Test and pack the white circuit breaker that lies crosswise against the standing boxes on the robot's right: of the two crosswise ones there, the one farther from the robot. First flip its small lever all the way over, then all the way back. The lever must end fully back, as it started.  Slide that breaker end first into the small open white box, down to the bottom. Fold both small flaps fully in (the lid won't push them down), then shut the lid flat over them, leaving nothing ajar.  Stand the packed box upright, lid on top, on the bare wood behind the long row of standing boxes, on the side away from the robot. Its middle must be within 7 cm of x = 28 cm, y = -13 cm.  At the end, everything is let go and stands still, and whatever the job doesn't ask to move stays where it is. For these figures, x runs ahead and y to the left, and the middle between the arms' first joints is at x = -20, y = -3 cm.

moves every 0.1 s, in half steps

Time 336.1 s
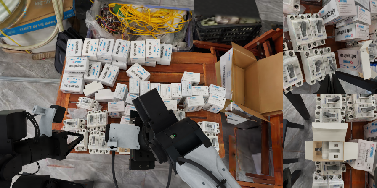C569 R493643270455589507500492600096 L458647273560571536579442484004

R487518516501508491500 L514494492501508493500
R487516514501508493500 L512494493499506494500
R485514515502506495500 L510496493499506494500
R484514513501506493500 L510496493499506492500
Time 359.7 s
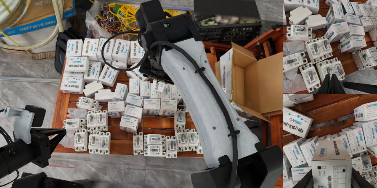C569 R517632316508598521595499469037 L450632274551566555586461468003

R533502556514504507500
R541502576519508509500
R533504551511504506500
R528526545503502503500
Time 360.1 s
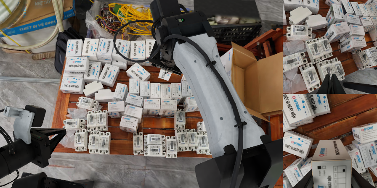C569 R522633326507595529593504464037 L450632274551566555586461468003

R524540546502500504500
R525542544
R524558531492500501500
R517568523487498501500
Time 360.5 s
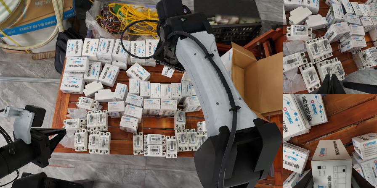C569 R526639331508595529593504463037 L450632274551566555586461468003

R508554518490498502500
R509554516490498502500
R509544516493498503500
R509544516493498503500
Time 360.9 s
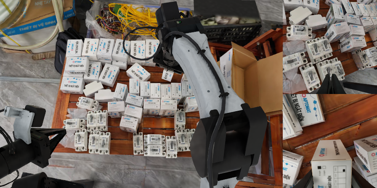C569 R526649333509597523593500462037 L450632274551566555586461468003

R508538514494496502500
R507530512497496503500
R507524510497496503500
R507526506494498502500
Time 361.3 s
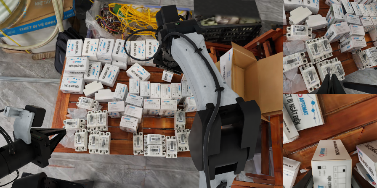C569 R527654335509597521593499463037 L450632274551566555586461468003

R508530503493498503500
R507524506494498502500
R507518506
R505516507497498503500
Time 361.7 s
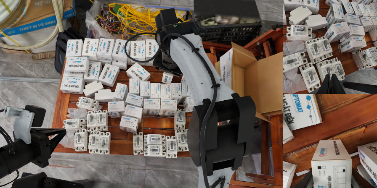C569 R527658335510598518593498463037 L450632274551566555586461468003

R507518506
R506516504
R506512504
R507508501
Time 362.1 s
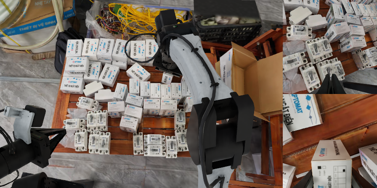C569 R527660335510598518593497463037 L450632274551566555586461468003

R507508501
R507508501
R507508501
R507508501
R507508501
R507508501
R507508501
R504506500
R502506499
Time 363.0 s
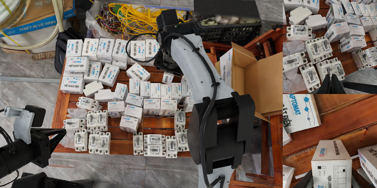C569 R528660335509598518593498463037 L450632274551566555586461468003

R500506500
R500506500
R500506500
R500506500
R502506499
R503504501
R503504501
hold
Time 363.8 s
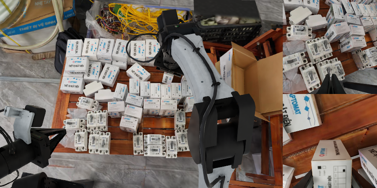C569 R528660335509598517593498464037 L450632274551566555586461468003

hold
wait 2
R500502500498500501518
R500502500498500501518
R500500500498500501510
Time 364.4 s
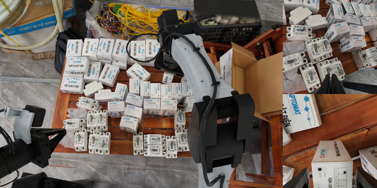C569 R528661335508598517593498464054 L450632274551566555586461468003

hold
hold
hold
R501478497
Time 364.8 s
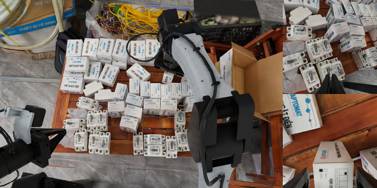C569 R528660336508598517593499464054 L450632274551566555586461468003

R501454497
R501432497
R502420495
R504410483500500500500
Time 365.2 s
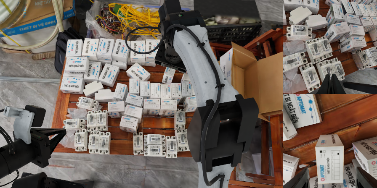C569 R528651334508599514593497464054 L450632274551566555586461468003

R503398477500500500500
R502424488
R500458500
R499484498
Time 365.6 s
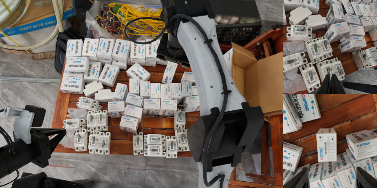C569 R528640333508599515593498464054 L450632274551566555586461468003

R500490496
R500492496
R500492496
R500492496
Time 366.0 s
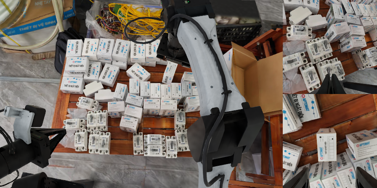C569 R528640333508599515593498464054 L450632274551566555586461468003

R500492496
R500492496
R500492496
R500492496
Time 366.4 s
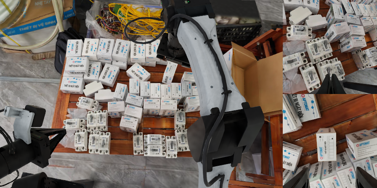C569 R528640333508599515593498464054 L450632274551566555586461468003

R500492496
R500492496
R500492496
R501492497
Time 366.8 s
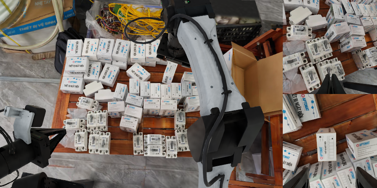C569 R528640333508599515593498464054 L450632274551566555586461468003

R500492496
R499492498
R499492498
R499492498
R499492498
R499492498
R499492498
R499492498
R499492498
done
